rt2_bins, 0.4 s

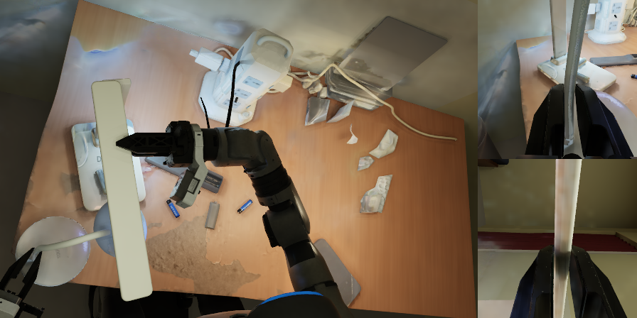R 304 152 322, -3 100 0, -3 0 100, 10. L 165 276 139, 87 -48 -11, -48 -87 -5, 9. Camera 156 211 867, 21 -38 -90, -8 -93 37

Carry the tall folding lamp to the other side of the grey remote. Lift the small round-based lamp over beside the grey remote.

0 128 128 128 128 129 128 255 128 128 128 128 128 128 255
